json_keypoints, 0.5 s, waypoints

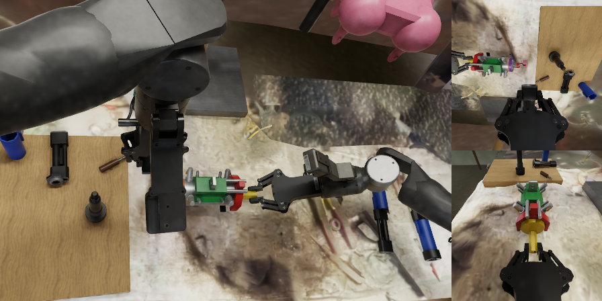R 392 -98 23, 3 88 -48, 100 -2 3, 17. L 387 133 203, 4 -5 -100, -1 100 -5, 31. Camera 154 193 707, 43 -30 -85, -11 -95 28
{"right": {"points": [388.9, -203.0, 81.1, 373.7, -97.7, 22.6, 410.7, -98.3, 23.6]}, "left": {"points": [382.2, 138.7, 323.1, 386.9, 158.1, 202.0, 387.5, 107.2, 204.6]}}

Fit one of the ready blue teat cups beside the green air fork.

{"right": {"points": [388.7, -202.9, 81.2, 382.1, -97.8, 22.8, 402.1, -98.1, 23.4]}, "left": {"points": [404.2, 48.0, 238.3, 440.7, 61.4, 124.4, 439.6, 41.4, 123.4]}}
